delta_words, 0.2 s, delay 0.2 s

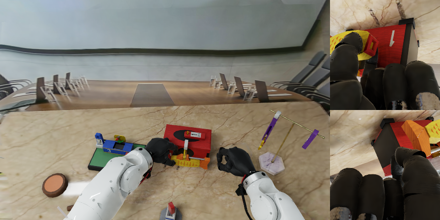R 174 715 446, -86 40 31, -30 9 -95, 0, tips 20 -140 178, 16 -148 178, -3 -130 114, 11 -124 105, 25 -126 96. L 27 739 468, 68 73 -11, 17 0 99, 15, tips -9 142 199, -11 157 185, -25 138 99, -4 131 97, 12 130 94. Camera 810, -1 71 70, 100 2 0

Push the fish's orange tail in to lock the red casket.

R right 18 up 18 near 23 tipaway 0t500500500i500500500 L right 0 open 7t498499501i499502501
